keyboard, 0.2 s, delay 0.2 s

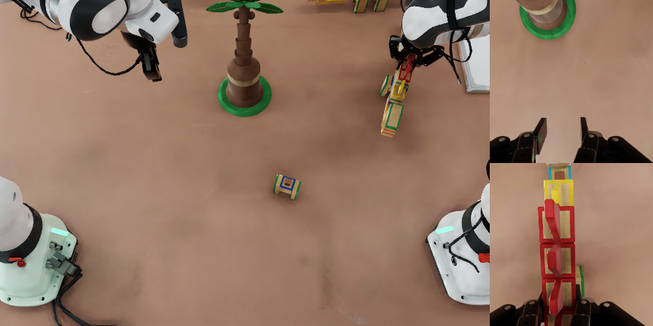R 416 933 685, -1 100 -2, 95 0 -31, 32. L -220 785 574, 0 100 0, 20 0 -98, 42. Camera 1048, -2 92 40, 100 2 0

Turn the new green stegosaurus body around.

R> f3 x32 L> x1
